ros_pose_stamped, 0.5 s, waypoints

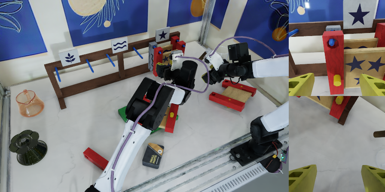R 361 -320 109, 79 9 -61, 36 -87 33, 56. L 463 -148 142, 100 -1 -3, -1 -100 -6, 57. Camera -200 257 693, 65 -29 -70, -41 -91 0
right_pose: {position: {x: 0.3612, y: -0.3200, z: 0.1094}, orientation: {x: 0.863, y: 0.242, z: 0.438, w: 0.069}}
right_gripper: {position: 0.0563}
left_pose: {position: {x: 0.4630, y: -0.1483, z: 0.1422}, orientation: {x: -0.718, y: 0.023, z: -0.695, w: 0.017}}
left_gripper: {position: 0.0570}

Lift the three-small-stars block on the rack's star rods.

right_pose: {position: {x: 0.3612, y: -0.3200, z: 0.1095}, orientation: {x: 0.863, y: 0.242, z: 0.438, w: 0.069}}
right_gripper: {position: 0.0570}
left_pose: {position: {x: 0.4653, y: -0.1437, z: 0.1504}, orientation: {x: -0.707, y: -0.016, z: -0.707, w: 0.012}}
left_gripper: {position: 0.0567}
